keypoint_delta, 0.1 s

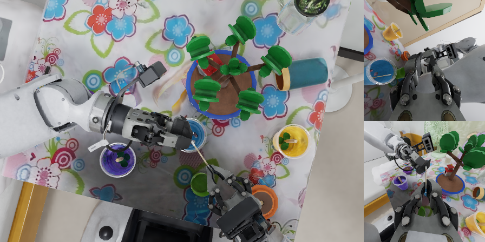R 64 661 -49, -57 14 81, 82 2 58, 2. L 17 650 6, 95 -4 -30, -15 -92 -35, 14. Camera 849, 2 100 6, 100 -2 0

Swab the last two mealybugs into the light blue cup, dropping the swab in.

R500500500504500503496500497 L474499516502499506501508507
